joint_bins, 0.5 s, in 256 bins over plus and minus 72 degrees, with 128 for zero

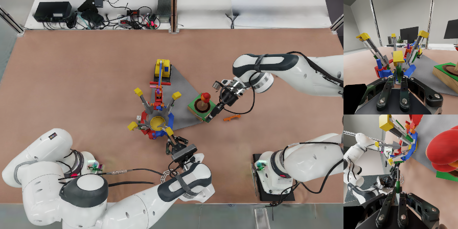R joints 27 -1 4 -147 63 107 -59, 203 -163 206, -61 62 -49, 38 -32 -87, 11. L joints 46 -59 -140 -98 23 95 -132, 137 31 120, 84 49 -23, 50 -87 -5, 14. Camera -83 20 1058, 34 0 -94, 0 -100 0

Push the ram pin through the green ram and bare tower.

128 128 128 128 128 128 128 1 131 129 127 131 124 127 128 0
